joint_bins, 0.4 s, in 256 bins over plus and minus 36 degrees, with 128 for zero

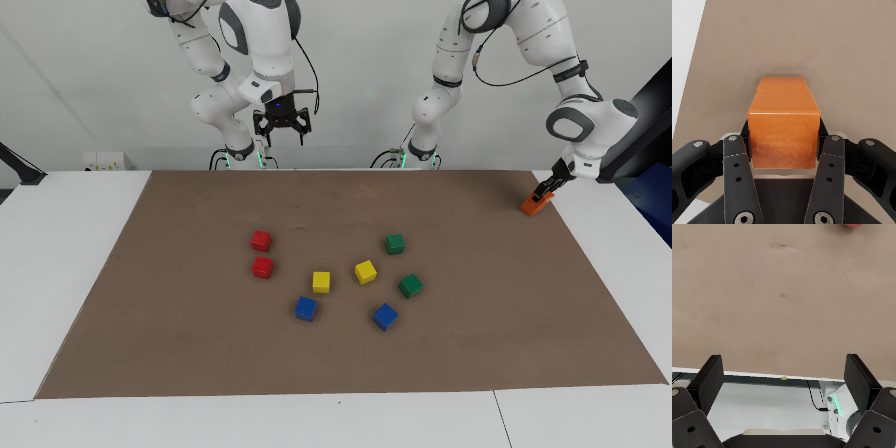R joints 45 -22 -8 -122 -3 99 35, 346 -143 289, 0 1 -100, 8 -100 -1, 87. L joints 39 -3 -1 -135 -1 132 17, 363 743 77, 0 0 -100, 42 -91 0, 50. Camera 988 -29 792, -58 4 -81, 3 100 2

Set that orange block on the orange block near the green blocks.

128 128 128 128 128 128 128 255 128 125 128 131 128 122 128 255
